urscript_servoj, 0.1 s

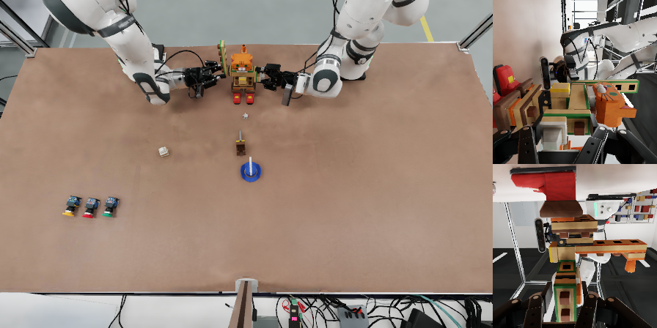R joints 28 40 13 -162 125 69 -22, 121 -90 149, 4 97 23, -100 4 1, 44. L joints -34 24 -11 -156 -119 95 91, 133 54 141, -24 -97 0, 1 0 100, 63. Camera 826 28 928, -33 -2 -94, 0 100 -2
servoj([0.4922, 0.6932, 0.2228, -2.8198, 2.1882, 1.2076, -0.3756]) # right
rq_move(129) # right
servoj([-0.6018, 0.4197, -0.1935, -2.7164, -2.0769, 1.6608, 1.5966]) # left
rq_move(73) # left

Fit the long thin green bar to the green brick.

servoj([0.4825, 0.5686, 0.2610, -2.8648, 2.2514, 1.2992, -0.2891]) # right
rq_move(131) # right
servoj([-0.6034, 0.4256, -0.1919, -2.7117, -2.0740, 1.6664, 1.5946]) # left
rq_move(189) # left
